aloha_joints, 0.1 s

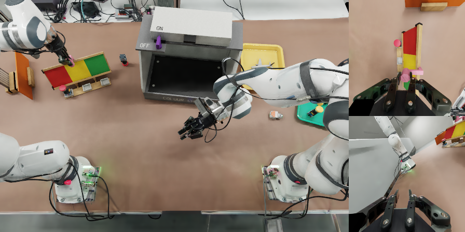R joints 47 13 4 -145 106 117 -126, 147 -10 147, -45 83 -32, 82 24 -52, 30. L joints 14 1 -10 -128 -1 131 -106, 527 567 208, -1 -1 -100, 94 35 -2, 26. Camera -88 16 1042, 35 1 -94, 0 -100 -1
[0.241, 0.013, -0.175, -2.241, -0.017, 2.285, -1.858, 0.31, 0.826, 0.231, 0.077, -2.526, 1.847, 2.037, -2.200, 0.36]

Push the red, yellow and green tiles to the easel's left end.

[0.240, 0.011, -0.175, -2.245, -0.017, 2.289, -1.867, 0.55, 0.869, 0.256, 0.092, -2.408, 1.609, 2.059, -2.089, 0.36]
